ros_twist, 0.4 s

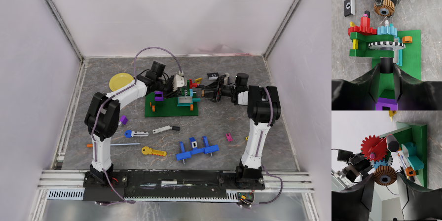R 428 -161 90, 28 95 -12, -28 -4 -96, 44. L 408 -26 112, 16 -81 -57, -98 -5 -21, 24. Camera -160 0 962, 48 4 -88, 2 -100 -3

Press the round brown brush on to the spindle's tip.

right_twist: {linear: {x: 0.001, y: 0.021, z: -0.001}, angular: {x: 0.00, y: 0.00, z: -0.02}}
right_gripper: {position: 0.000}
left_twist: {linear: {x: 0.000, y: 0.000, z: 0.000}, angular: {x: 0.00, y: 0.00, z: 0.00}}
left_gripper: {position: 0.014}
